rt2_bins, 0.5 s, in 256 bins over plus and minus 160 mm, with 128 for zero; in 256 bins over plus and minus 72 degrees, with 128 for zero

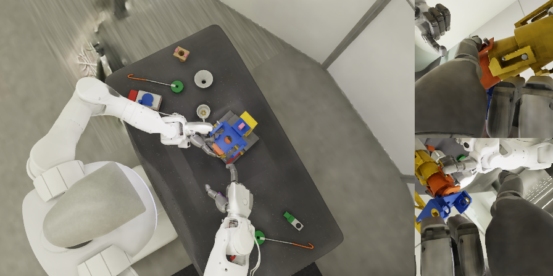R 425 -91 313, -18 66 -73, -97 -22 3, 84, tips -60 -49 198, -58 -147 197, -23 -77 97, -4 -81 91, 15 -88 82. L 497 11 198, 20 -98 -9, 97 21 -10, 68, tips -52 60 200, -52 143 199, -21 75 100, -1 76 94, 18 83 84. Camera 385 -87 1322, 8 14 -99, 87 -50 0

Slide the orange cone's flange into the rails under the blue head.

0 128 128 128 128 128 128 23 128 128 128 128 128 128 128 128 128 128 128 128 128 128 128 134 129 127 128 128 128 189 128 128 128 128 128 128 128 128 128 128 128 128 128 128 128
